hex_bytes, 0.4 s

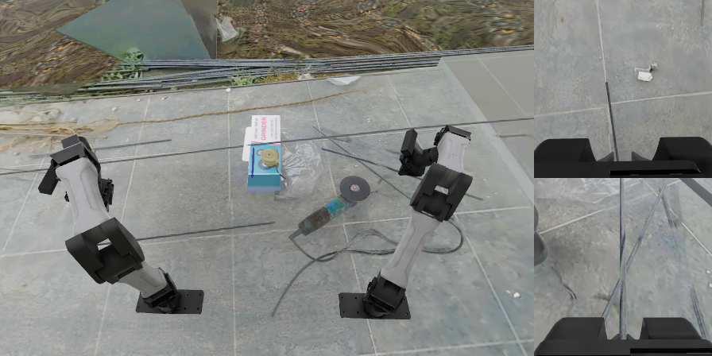R 473 892 637, -54 77 33, 43 -8 90, 7. L -493 756 434, -42 91 1, 3 0 100, 22. Camera 946, -2 82 57, 100 3 0

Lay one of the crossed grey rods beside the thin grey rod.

8207DE8068077FF7F6FFF8028027FD800800800B50
